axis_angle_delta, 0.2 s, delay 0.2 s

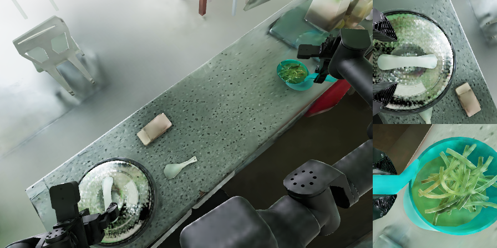R 279 -778 153, -5 -21 -98, 66 -74 13, 31. L 305 228 309, 34 -13 -93, -37 -93 0, 65. Camera 153 28 1010, 30 -21 -93, -58 -82 0

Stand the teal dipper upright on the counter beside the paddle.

right position: 0.2 0.8 0.3; rotation: -0.12 -0.42 0.90 1.9; gripper: 0.0
left position: 0.0 0.0 0.0; gripper: 6.5
